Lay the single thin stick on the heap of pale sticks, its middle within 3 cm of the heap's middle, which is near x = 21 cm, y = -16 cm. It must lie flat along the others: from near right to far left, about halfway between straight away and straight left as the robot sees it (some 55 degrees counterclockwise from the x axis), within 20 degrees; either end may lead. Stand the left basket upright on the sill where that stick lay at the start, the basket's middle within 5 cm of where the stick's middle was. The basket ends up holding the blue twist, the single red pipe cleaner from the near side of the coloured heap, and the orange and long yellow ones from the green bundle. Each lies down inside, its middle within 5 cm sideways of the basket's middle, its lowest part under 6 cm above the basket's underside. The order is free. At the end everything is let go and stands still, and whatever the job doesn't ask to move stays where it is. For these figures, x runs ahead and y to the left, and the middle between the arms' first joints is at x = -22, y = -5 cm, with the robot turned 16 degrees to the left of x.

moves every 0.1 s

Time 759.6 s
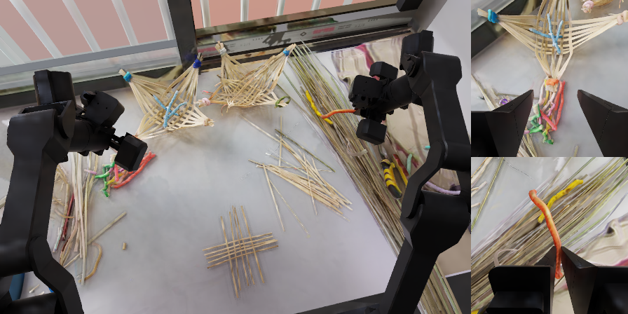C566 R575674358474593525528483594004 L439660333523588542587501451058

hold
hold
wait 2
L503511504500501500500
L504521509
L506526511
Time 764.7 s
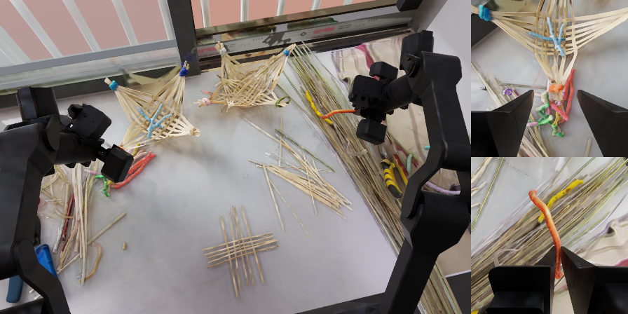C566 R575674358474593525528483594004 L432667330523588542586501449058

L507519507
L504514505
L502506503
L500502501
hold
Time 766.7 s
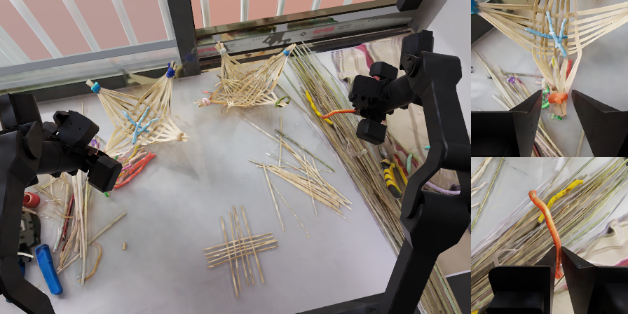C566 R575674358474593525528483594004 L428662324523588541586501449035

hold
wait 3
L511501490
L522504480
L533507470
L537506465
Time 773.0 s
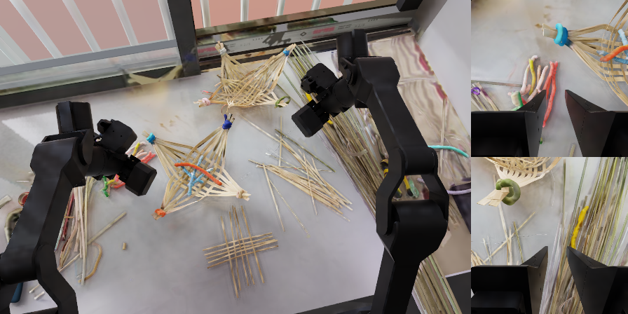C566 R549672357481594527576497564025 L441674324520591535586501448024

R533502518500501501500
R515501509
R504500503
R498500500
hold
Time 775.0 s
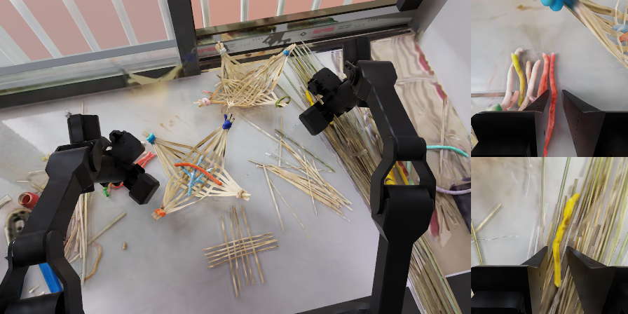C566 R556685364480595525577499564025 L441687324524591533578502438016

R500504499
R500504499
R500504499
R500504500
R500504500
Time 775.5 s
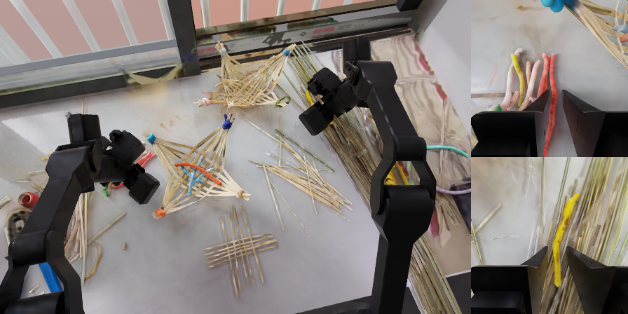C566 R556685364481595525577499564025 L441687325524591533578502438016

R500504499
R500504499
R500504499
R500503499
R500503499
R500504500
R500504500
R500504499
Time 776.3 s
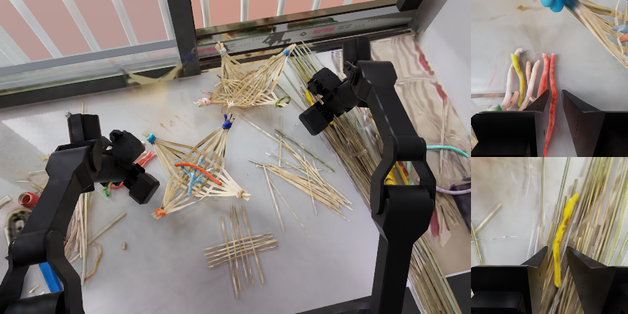C566 R556685364481595525577499564025 L441687325524591533578502438016

R500503499
R500504499
R500504499
R500504500
R500504499
R500504499
R500504499
R500504499
R500504499
R500502499499500500475 L500500499500500500485
R500501500499500500475 L500501499500500500485
R499501499499499500488
R499501499
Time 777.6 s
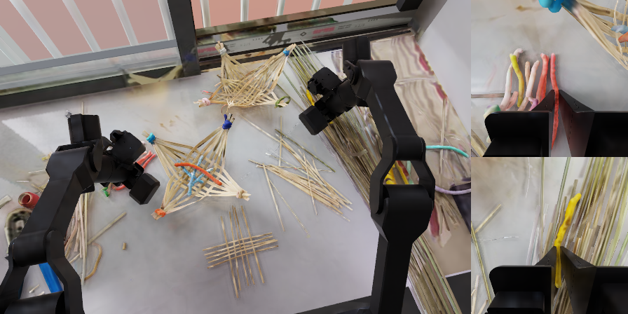C566 R556685364481595524577499564003 L442687325525591533578501438003

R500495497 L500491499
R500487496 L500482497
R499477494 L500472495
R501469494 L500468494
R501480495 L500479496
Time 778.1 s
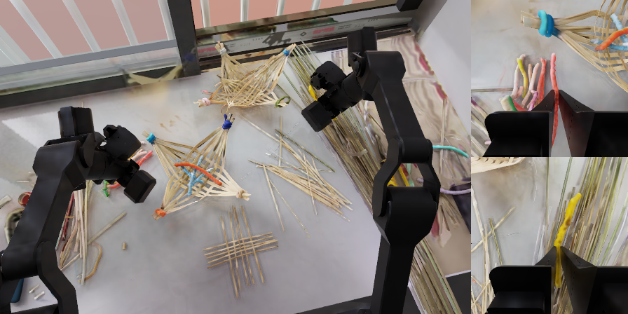C566 R556677362480595524577500564003 L442677323525591533578501438002

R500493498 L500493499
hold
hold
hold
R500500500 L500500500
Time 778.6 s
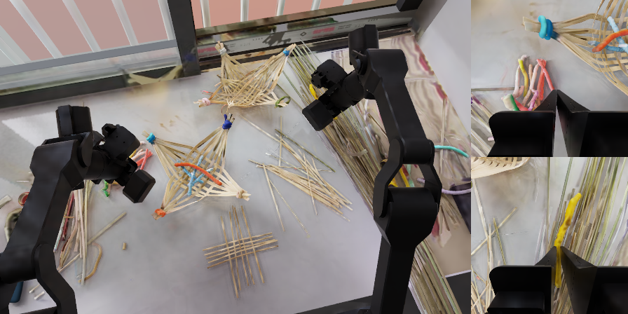C566 R556676362480595524577500564003 L442676322525591533578501438000

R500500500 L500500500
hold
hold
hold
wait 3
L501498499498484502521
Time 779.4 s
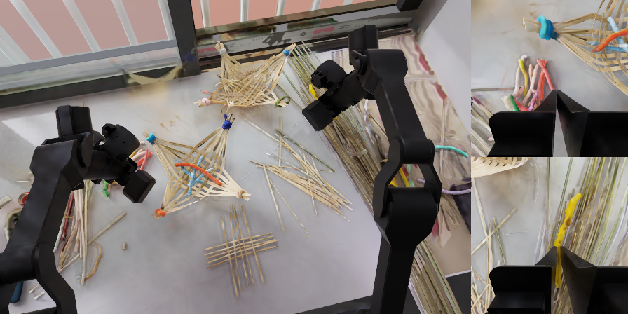C566 R556676362480595524577500564003 L442676322523591533580501440002

L501496497496468505521
L502494496495460506517
L502494496495461506500
L501497498497477504500
L500499499499492502500
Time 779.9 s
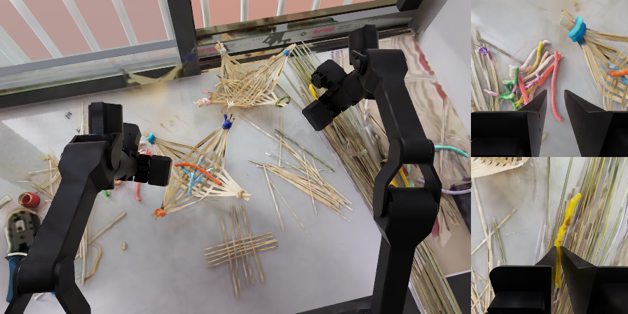C566 R556676362480595524577500564003 L442674321496595532599508488022

hold
hold
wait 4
L500511503
L500522506
L500527506
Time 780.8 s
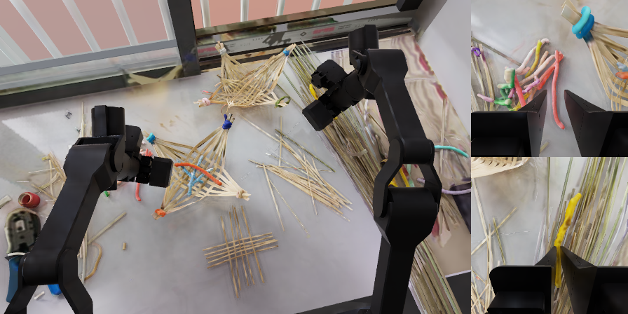C566 R556676362480595524577500564003 L442679322496595532599508487022

L500526507
L500519505
L501513503
L501506501
L500502501
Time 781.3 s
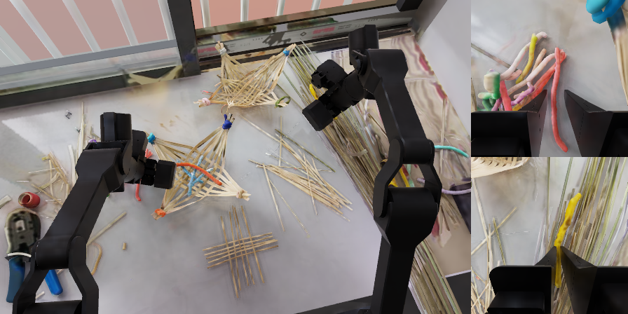C566 R556676362480595524577500564003 L442687324497595532599508487022

hold
hold
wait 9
L500500500501500499478
L500500500500500500478
L500500500500500500493
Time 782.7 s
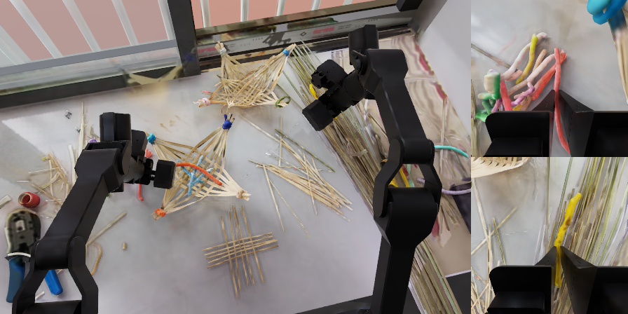C566 R556676362480595524577500564003 L442686324497595533599508487003

hold
hold
hold
L500491498
L500482497
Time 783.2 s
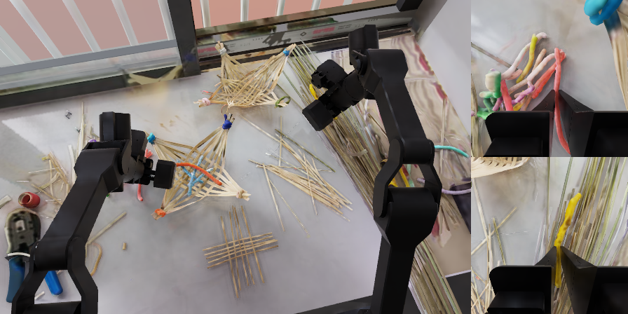C566 R556676362480595524577500564003 L442685323497595532599507487003

L501472496
L500468494
L500480495
L500493498
hold
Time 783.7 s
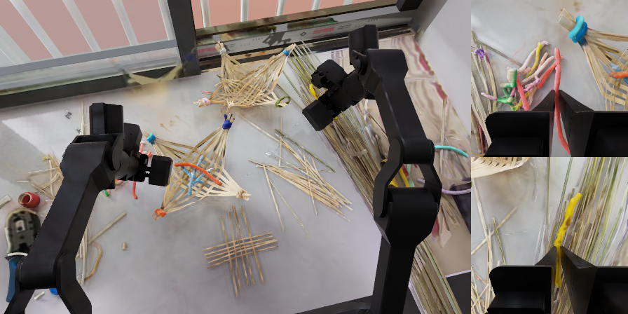C566 R556676362480595524577500564003 L443675322497594533599508487003

hold
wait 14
L500484498500505500498
L501470495499510500498
L509452492498520501498
L518444490497527501498
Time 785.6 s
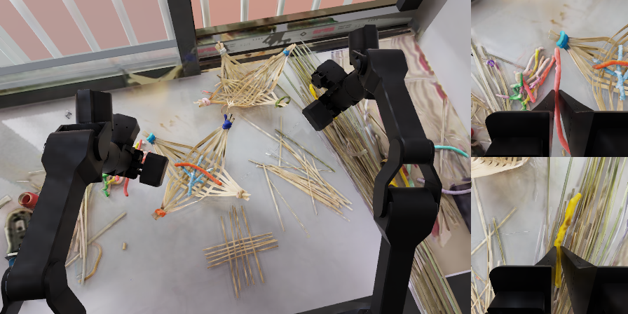C566 R556676362480595524577500564003 L444662320502595530595507469003

L541471495497533500498
L559504502496536500498
L565529506496534500498
L561532507497531500498
L544530506498521500498
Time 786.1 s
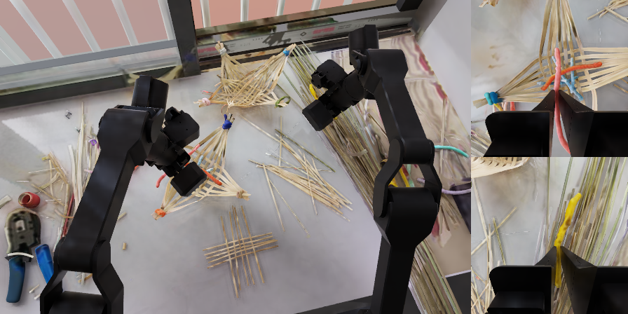C566 R556676362480595524577500564003 L472667322517597519563504423003

L532527505498514500498
L515521503499506500498
L506515502
L501508501
L501503500
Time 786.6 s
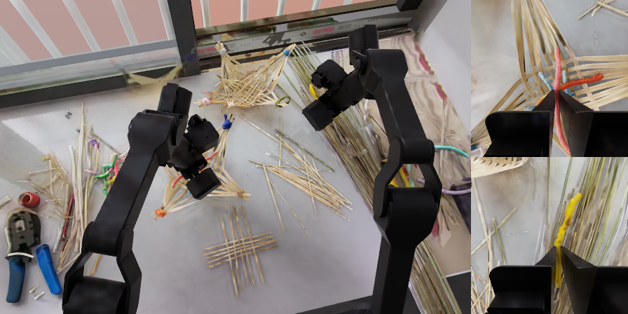C566 R556676362480595524577500564003 L478675323519597516556503417003

hold
hold
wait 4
R501486497502500500497 L498493499500500500528
R502472495504500500497 L497487498500500500528
R494459485 L485479490500497500522
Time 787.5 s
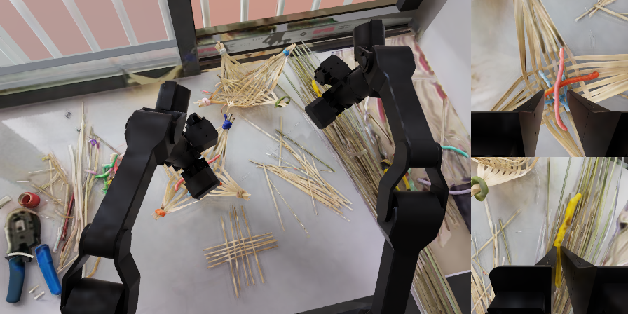C566 R556669360480594527577498564003 L477672322519597516557502418030

R485454477500500500497 L474476482500494500500
R468468466496500499497 L461477472500490500500
R458483460494501499497 L455479467500488500500
R450496458496500499497 L450481464499485500500
R450499458498500499497 L449481464500483501500
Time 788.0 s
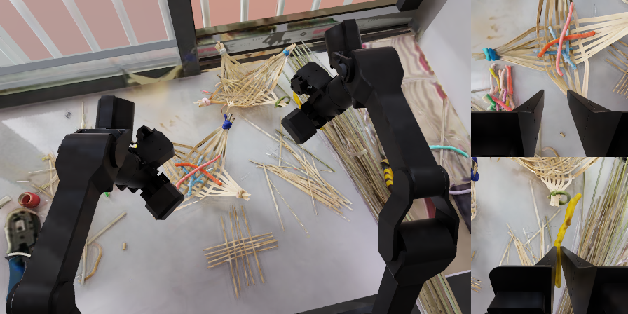C566 R538657342482596522576500564003 L457660307516597519572502431030

R448499460 L449480463500483501500
R446499462498501500497 L449481463500484500500
R443497468 L452481465500486500500
R441498472499500499497 L454482467500487500500
R439498478 L465486474500491500500
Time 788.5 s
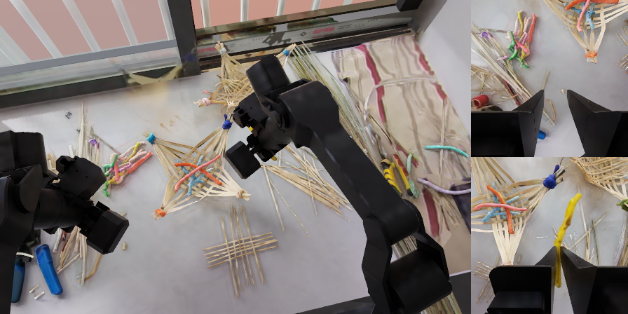C566 R511656324484597520577499564003 L433650289509597523587503451030

R437498481499500499497 L474490480500495500500
R437500482 L487495490
R438503482498501500497 L496498497
R448519489
R458535493
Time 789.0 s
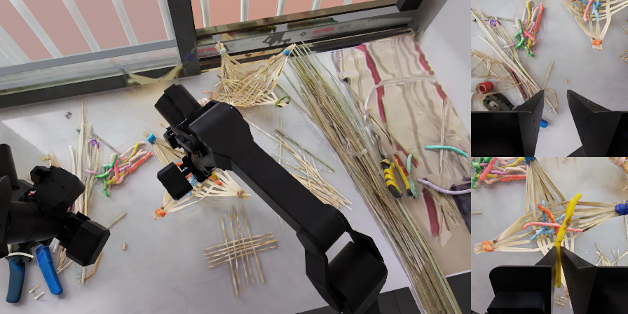C566 R484658315485597519577500564003 L429648285509597523588503453030

R476540500
R489533502
R497521503
R498515502
R499507501
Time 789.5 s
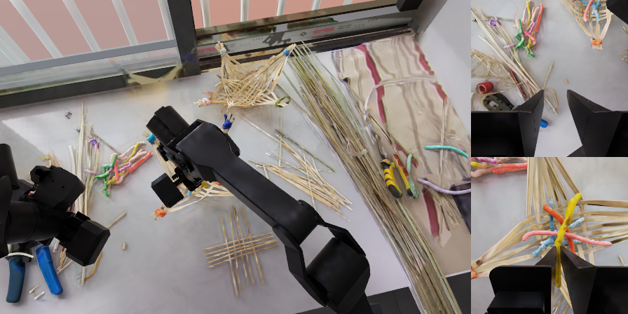C566 R478673316486597519577499563003 L429648285509597523588503453030

R500503500
hold
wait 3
R501494499500500499527
R501489498500500499527
R507480491500500500522
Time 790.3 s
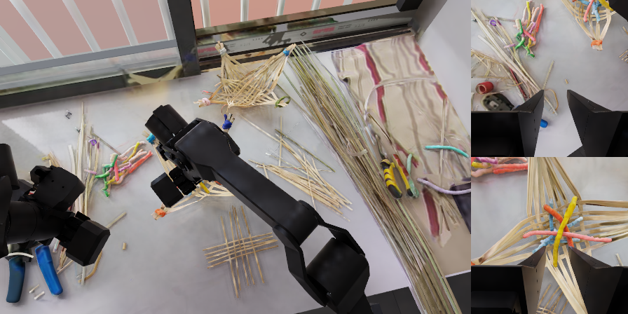C566 R478670315487597519577498564030 L429648285509597523588503453030

R514475485
R523469475
R529468468
R531469466
R529472468
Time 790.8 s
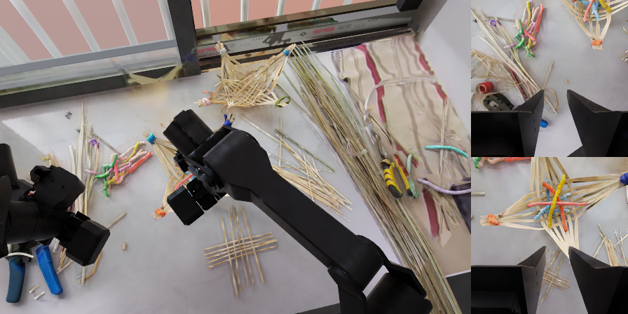C566 R491655302486597519577498564030 L429648285509597523588503453030

R523479475
R517484481
R508492490
R502497496
hold
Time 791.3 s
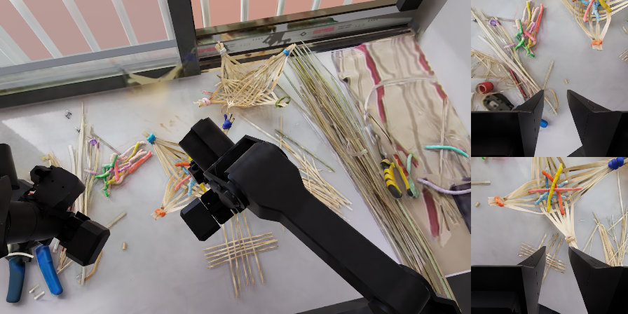C566 R497649296486597519577499564030 L429648285509597523588503453030

hold
hold
hold
hold
hold
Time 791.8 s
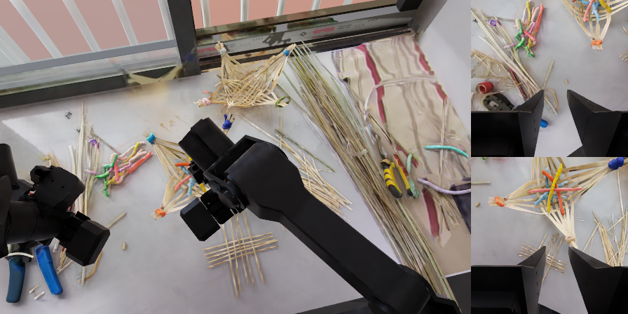C566 R497649296486597519577499564030 L429648285509597523588503453030

hold
hold
hold
hold
hold
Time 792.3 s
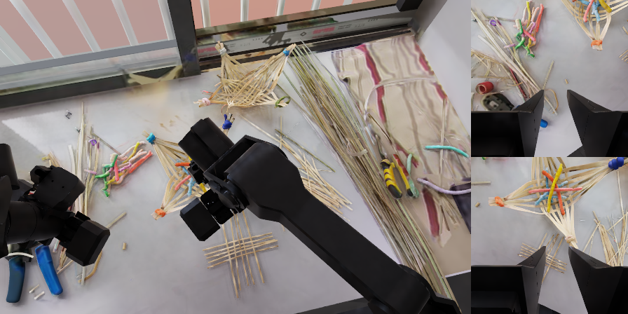C566 R497649296486597519577499564030 L429648285509597523588503453030

done
